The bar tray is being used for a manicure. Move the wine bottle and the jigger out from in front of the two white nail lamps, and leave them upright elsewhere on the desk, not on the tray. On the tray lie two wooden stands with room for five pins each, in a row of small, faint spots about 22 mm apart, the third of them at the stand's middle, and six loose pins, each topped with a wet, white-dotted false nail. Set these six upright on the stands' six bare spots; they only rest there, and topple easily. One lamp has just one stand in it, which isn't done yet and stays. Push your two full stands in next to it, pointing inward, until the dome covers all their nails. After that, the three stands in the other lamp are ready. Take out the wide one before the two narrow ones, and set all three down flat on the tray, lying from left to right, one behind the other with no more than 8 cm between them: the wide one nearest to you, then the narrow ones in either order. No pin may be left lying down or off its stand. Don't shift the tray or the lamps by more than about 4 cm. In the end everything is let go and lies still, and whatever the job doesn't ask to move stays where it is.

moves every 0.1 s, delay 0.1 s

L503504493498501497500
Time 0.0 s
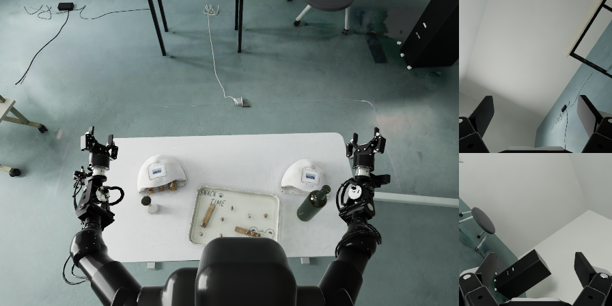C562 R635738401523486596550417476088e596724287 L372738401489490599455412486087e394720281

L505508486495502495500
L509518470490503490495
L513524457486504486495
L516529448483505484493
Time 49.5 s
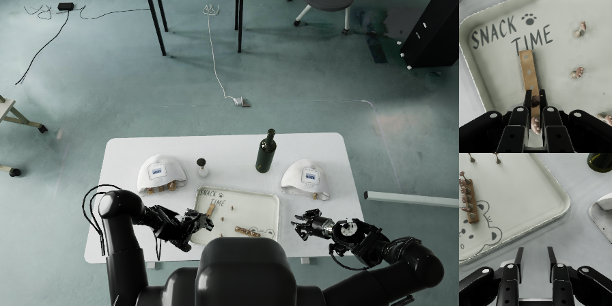C562 R565791323447576538558499581029e617690269 L475799330526588540416500554010e423691306

L500514498
L500516498
L500513498
L500509498e509504502
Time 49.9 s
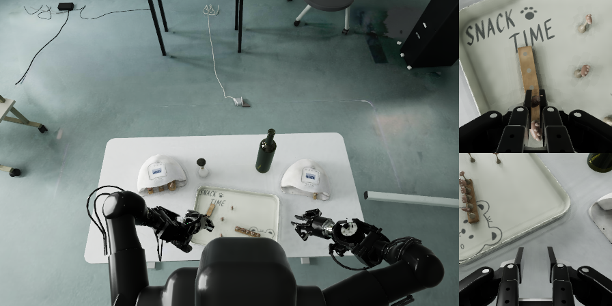C562 R565791323447576538558499581029e617690269 L475804330526588540416500554010e424694307

L500505499e509500502
L502501500
L501500500500499500516
L500501500500499500516
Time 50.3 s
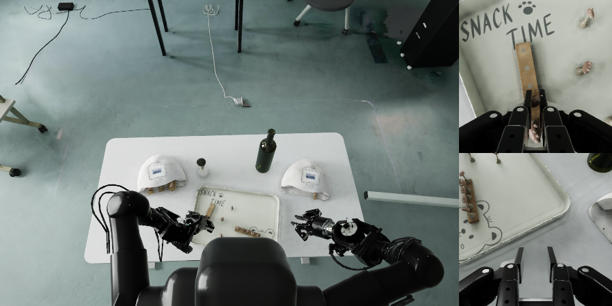C562 R565791323447576538558499581029e617690269 L475806329526588540416500554012e426695307

L500500500500500500511
hold
hold
hold
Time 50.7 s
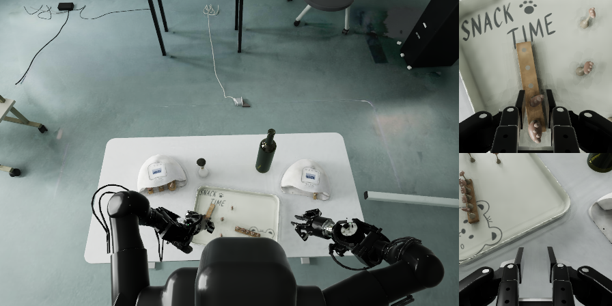C562 R565791323447576538558499581029e617690269 L475806329525588540416500554024e426695307

L498491496
L495483492
L496475486501503500500
L498471481501507500500
L511484475500516500500
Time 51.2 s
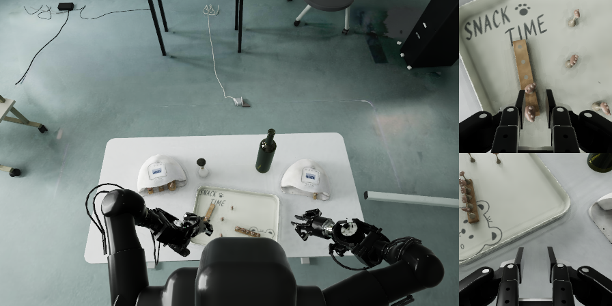C562 R565791323447576538558499581029e617690269 L474799324527588539418500557024e425690307

L523498473500524501500e520491504
L527505470499526501500e526497506
L527505472500524501500
L517505481500516501500
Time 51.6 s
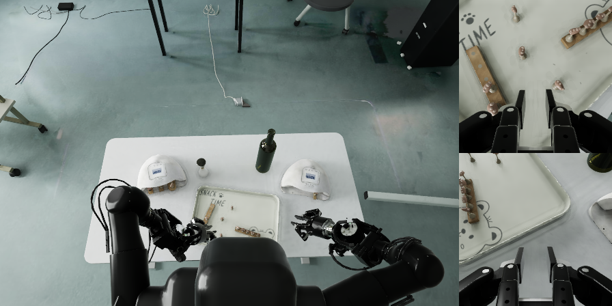C562 R565791323447576538558499581029e617690269 L484797312539588527443500582024e430686307

L511504488500511500500
L504502496500505500500
hold
hold
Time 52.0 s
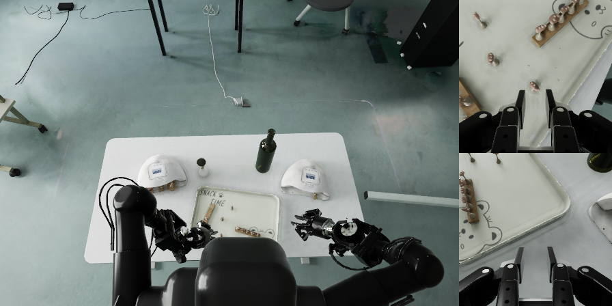C562 R565791323447576538558499581029e617690269 L487798309541588523451500587024e434686308

hold
L501504501
L503507502
L505513502
L507517503
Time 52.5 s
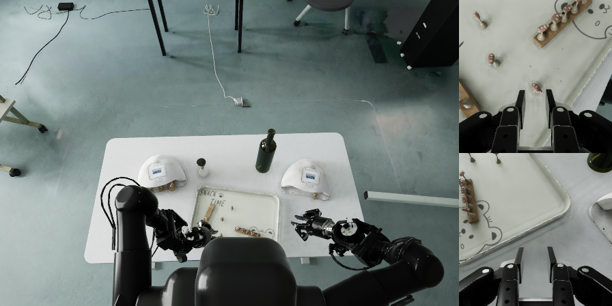C562 R565791323447576538558499581029e617690269 L488801310541588524451499587024e435689308

L508518503
L508517502e497522501
L507512501e493519500
L502509502
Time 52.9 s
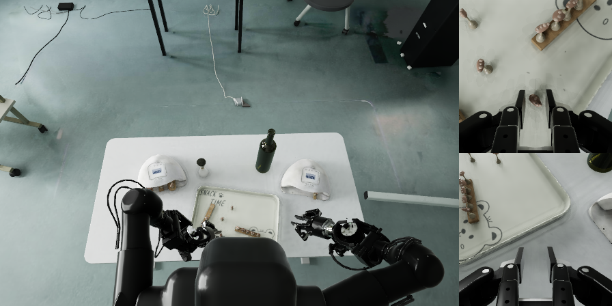C562 R565791323447576538558499581029e617690269 L491806311541588523452500588024e436694309

L500504502500499500493
L500502500500500500493
L501501499500500500484
L501501500500500500487e492506499
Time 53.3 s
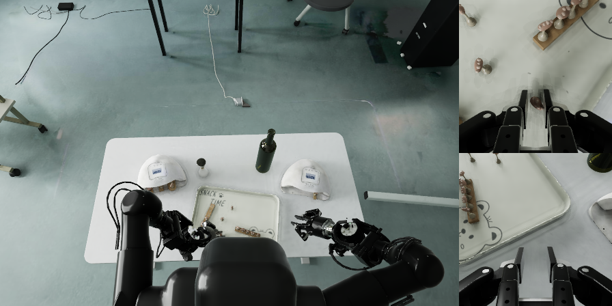C562 R565791323447576538558499581029e617690269 L491808312541588523451500587016e435697309

L501500500500500500493e491505499
L498500501
L499500501
hold
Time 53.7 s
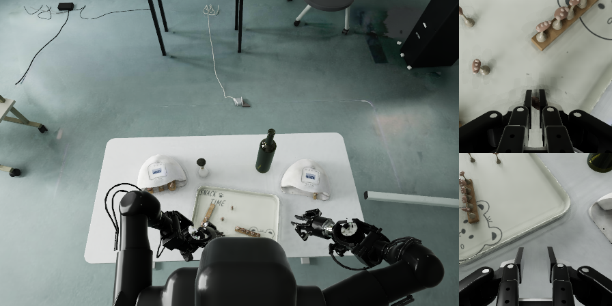C562 R565791323447576538558499581029e617690269 L491808312541588523451500587010e433698309

L500500500500500500504
hold
hold
hold
hold
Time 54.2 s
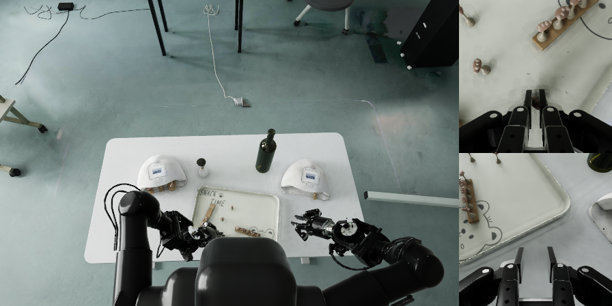C562 R565791323447576538558499581029e617690269 L491808312541588523451500587010e432698308

L500493500
L500486500
L497475506500497500500
L494467511500494500500
L486475524501487499500
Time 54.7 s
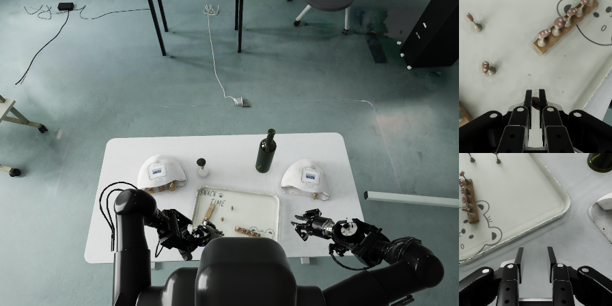C562 R565791323447576538558499581029e617690269 L490800313540589524448501585010e430693308

L479487534501481499500
L475495538501477500500
L475497540501476500500
L479500532500481500500
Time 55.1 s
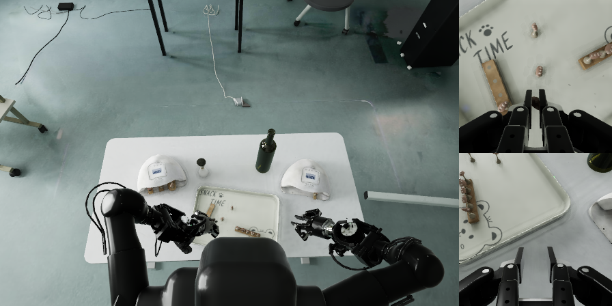C562 R565791323447576538558499581029e617690269 L482796325533588534427500569010e424689307

L483502527500485500500
L490506515500491500500
L496510507501496500500
L499507501
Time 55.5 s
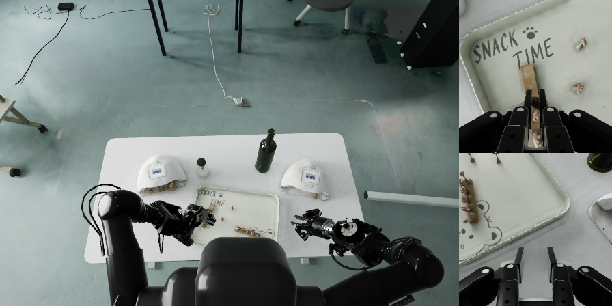C562 R565791323447576538558499581029e617690269 L477798334526588540416500554010e422690306

L500503499
hold
hold
L501505499
L501510499500501500500
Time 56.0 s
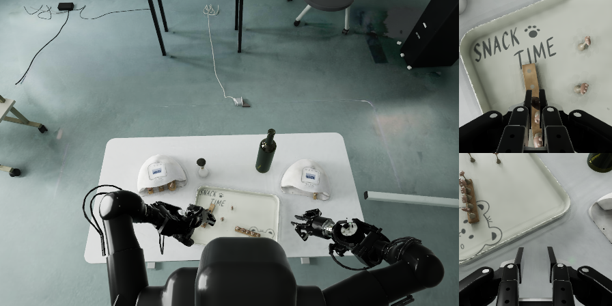C562 R565791323447576538558499581029e617690269 L476799335526588540416500554010e423693306

L500514499
L500515499
L501512499
L501509499499501500500
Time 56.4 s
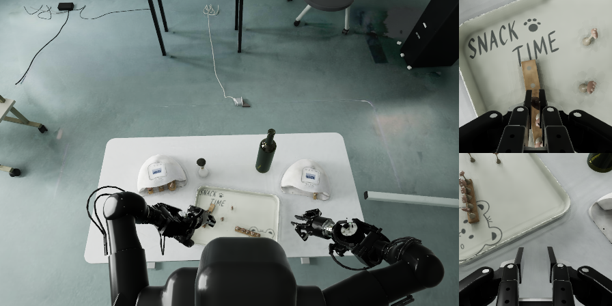C562 R565791323447576538558499581029e617690269 L476804335526588540416500554010e424696307

L501505499
L501502499
L501501499500501500516
L501501500500500500516
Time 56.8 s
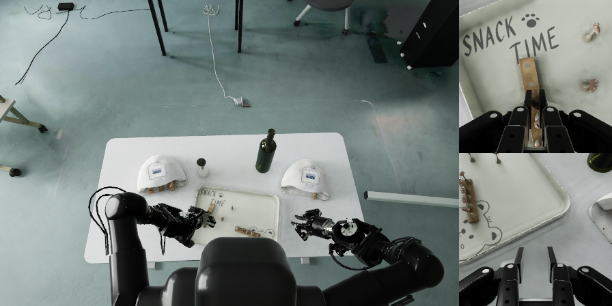C562 R565791323447576538558499581029e617690269 L476806334526588540417500555013e424697307

L500501500500500500512e505497501
Le505497501
L501499501
hold
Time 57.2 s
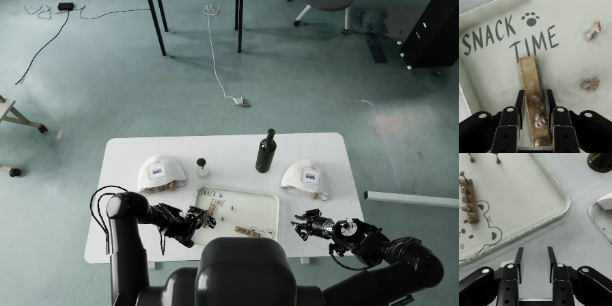C562 R565791323447576538558499581029e617690269 L476806334526588539417500555025e425696307

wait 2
L498494497
L496488495
L495478491500501500500
L494471488500502500500
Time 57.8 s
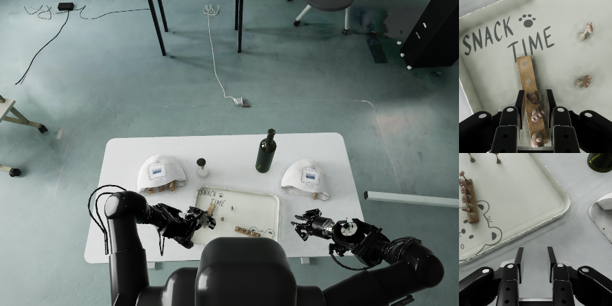C562 R565791323447576538558500581029e617690269 L476803332527588539417500556025e424694307

L507481489500508500500
L519493491501514500500
L526501491501516500500
L527505493500516501500
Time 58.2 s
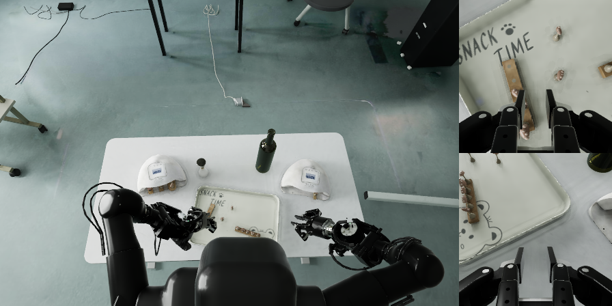C562 R565791323447576538558500581029e617690269 L481797328532588535426500567025e424688307

L521505495500512501500
L514503497500508500500
L507501498500504500500
hold
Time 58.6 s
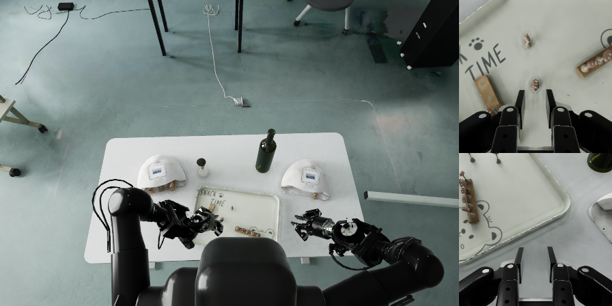C562 R565791323447576538558500581029e617690269 L488798326537588530437500578025e429689308

hold
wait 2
L501504501
L502507502
L504513503
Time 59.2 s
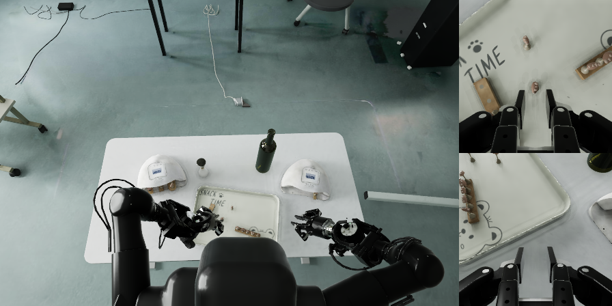C562 R565791323447576538558500581029e617690269 L489799327537588530437499578025e430690308

L506517504
L507518504
L507518504
L505514502e499518499
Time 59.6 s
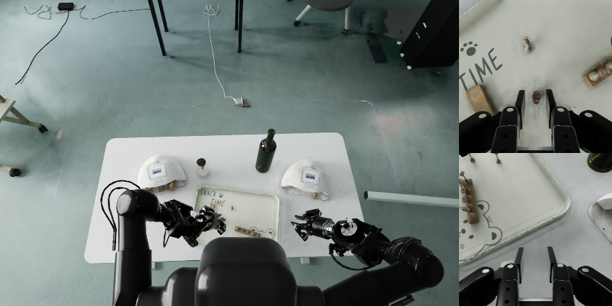C562 R565791323447576538558500581029e617690269 L491805329537588531437499577025e433696309

L503510500e495515499
L500505500499499500492
L498502501500499500492
L499500501500499500484
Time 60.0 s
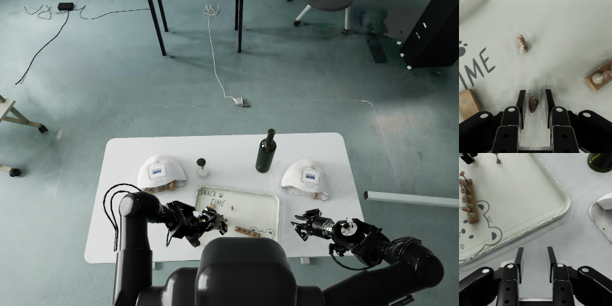C562 R565791323447576538558500581029e617690269 L492808329537588530437500578021e433699308

L499501501500499500488
L499501501500499500493
Le494504499
Le495504499
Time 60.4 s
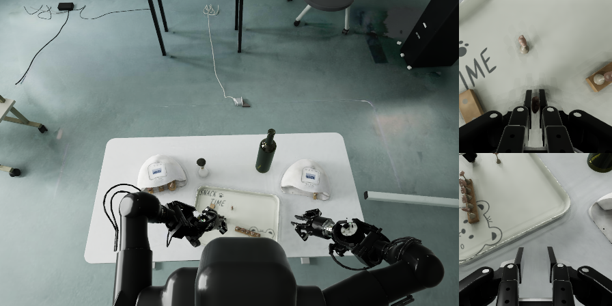C562 R565791323447576538558500581029e617690269 L492808329536588530437499578010e432700308

hold
L499500500500500500504
hold
hold
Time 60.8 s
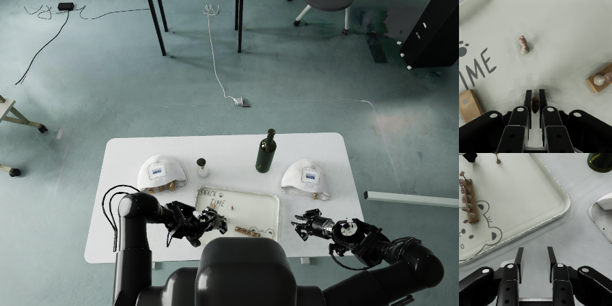C562 R565791323447576538558500581029e617690269 L492808329537588530437500577010e432700308

hold
hold
hold
L500493500
L500486500
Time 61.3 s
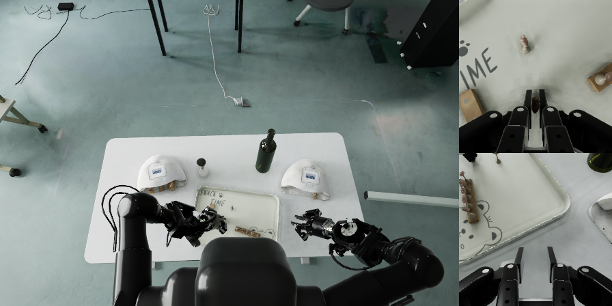C562 R565791323447576538558500581029e617690269 L492808329536588530437500577010e431700308

L497474505501497499500
L493466509501494499500
L481475518501487500500
L471486525501481500500
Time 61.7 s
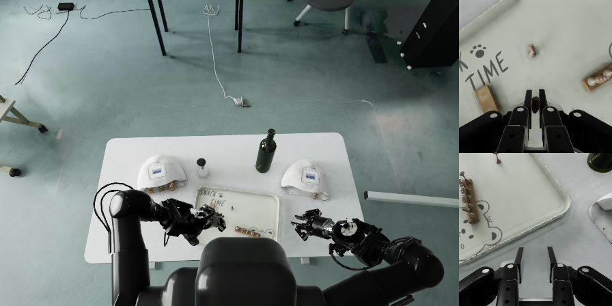C562 R565791323447576538558500581029e617690269 L488798332533588534429500571010e427694307

L472495522500482499500
L477499518500485499500
L486505512501491500500
L494508506501496500500
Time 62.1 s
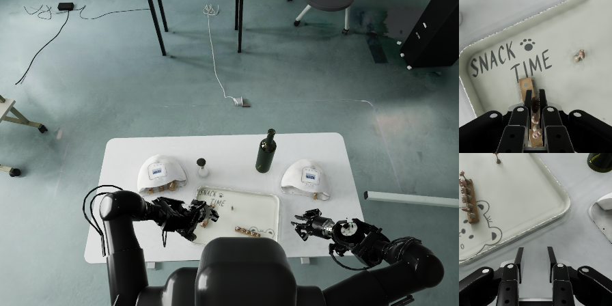C562 R565791323447576538558500581029e617690269 L479797339526588539417500556010e422692306

L499506501
L501502500
L502500501
L502500501
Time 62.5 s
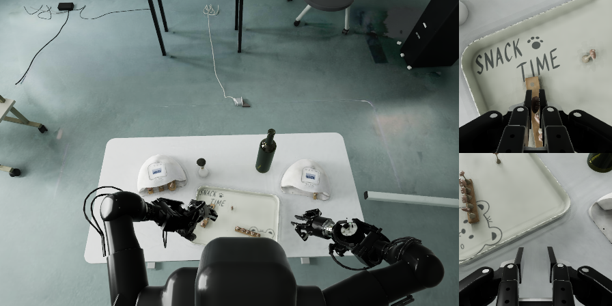C562 R565791323447576538558500581029e617690269 L478799339525588540416500554010e422694306

hold
hold
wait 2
L500504501
L500509501
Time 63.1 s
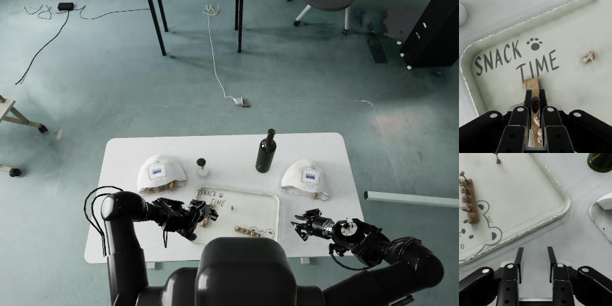C562 R565791323447576538558500581029e617690269 L478799340525588541416499554010e423695306

L500513499
L501515498
L501513498
L501509499
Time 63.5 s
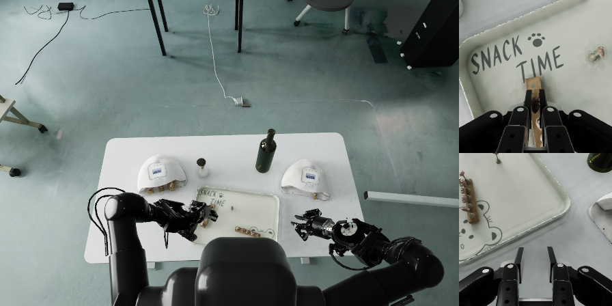C562 R565791323447576538558500581029e617690269 L478804340525588541416499554010e423698307

L501505499
L501502499
L501501499500501500516
L500500500500501500516e505496501
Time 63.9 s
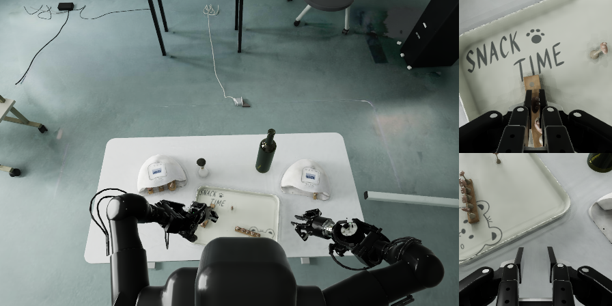C562 R565791323447576538558500581029e617690269 L478806340525588541416499554011e424699307

L500500500500500499512e504496501
L502498501
hold
hold
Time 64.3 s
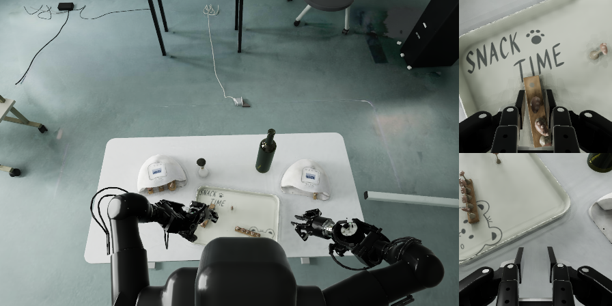C562 R565791323447576538558500581029e617690269 L478806340526588541416500554025e425699307

hold
hold
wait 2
L498493497
L496486493
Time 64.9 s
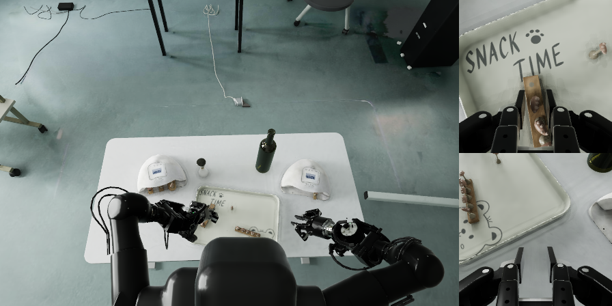C562 R565791323447576538558500581029e617690269 L479805339526588540416500555025e424697307

L495477492500501500500
L497472491501502500500
L515482498503509498500
L534494504504515497500
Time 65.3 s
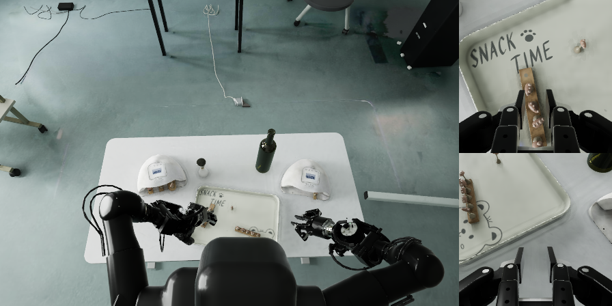C562 R565791323447576538558500581029e617690269 L479797335528587539419500558025e423692307

L541503506505517497500
L543505506505517497500
L530506504502511498500
L519504502501507499500
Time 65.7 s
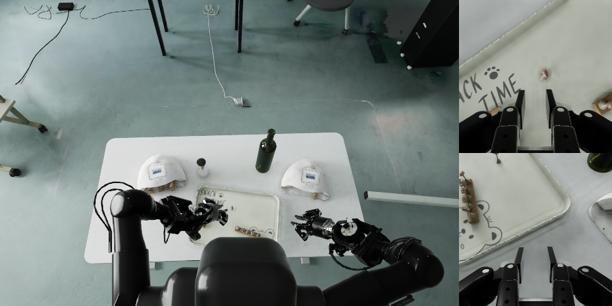C562 R565791323447576538558500581029e617690269 L494798337541584537433500575025e429694308

L509502501501503499500
L503501500
hold
hold
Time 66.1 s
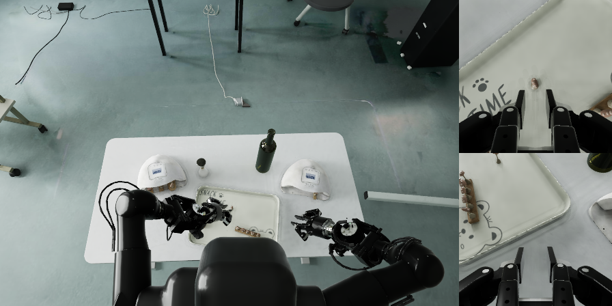C562 R565791323447576538558500581029e617690269 L497799337543583536437500577025e432695308

hold
L502503503
L504506504
L506511504
L508515505
L509517506
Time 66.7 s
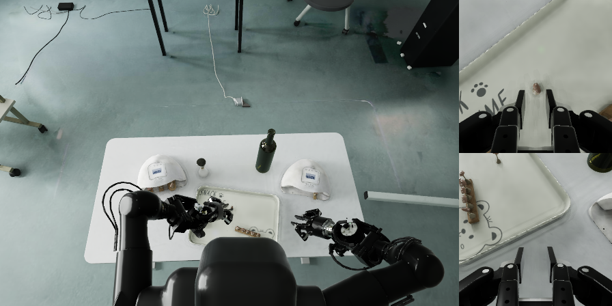C562 R565791323447576538558500581029e617690269 L499801340543583536436499577025e433698309

L509517505e503522498
L506512503e499519498
L502509501
L501505501500500500492
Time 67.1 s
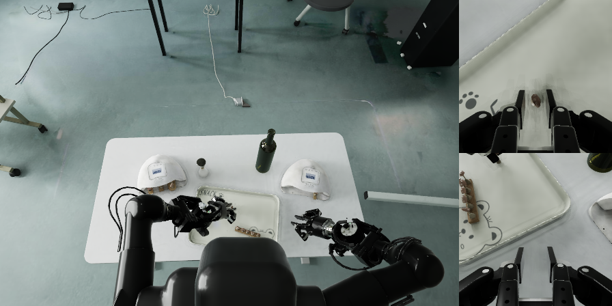C562 R565791323447576538558500581029e617690269 L502807342543583536437499577025e435705308

L502502500500501500492
L501501499500500500484
L500500499500500500488e494506498
L500500499500500500494e494505498
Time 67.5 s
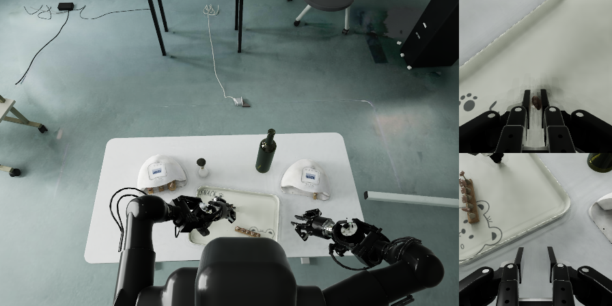C562 R565791323447576538558500581029e617690269 L503807342544582536437499578011e435706308

L496502500
L498501501
hold
hold
